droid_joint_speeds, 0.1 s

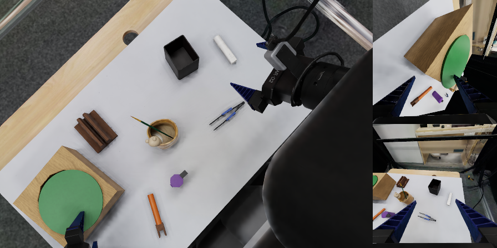R joints 47 -21 14 -143 -8 30 -88, 251 -213 234, 82 14 -56, 16 -99 -1, 103. L joints 20 37 0 -96 79 41 65, 275 293 93, 55 -39 -74, 60 -43 67, 103. Camera 176 60 995, 11 -12 -99, -74 -68 0

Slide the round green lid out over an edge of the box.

[0.00, 0.00, 0.00, 0.00, 0.00, 0.00, 0.00, 0.00, 0.20, -0.03, 0.02, -0.10, 0.07, -0.06, 0.14, 0.00]
